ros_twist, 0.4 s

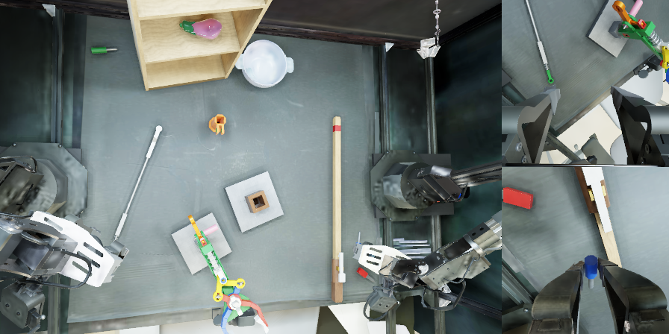R -163 -295 73, 4 8 -100, 32 94 9, 12. L -97 288 225, -19 -37 -91, -45 -79 41, 55. Camera -4 200 850, 6 -26 -96, -1 -97 26

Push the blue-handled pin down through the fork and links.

right_twist: {linear: {x: -0.089, y: 0.183, z: 0.139}, angular: {x: 0.63, y: 0.46, z: -0.09}}
right_gripper: {position: 0.000}
left_twist: {linear: {x: 0.000, y: 0.000, z: 0.000}, angular: {x: 0.00, y: 0.00, z: 0.00}}
left_gripper: {position: 0.056}
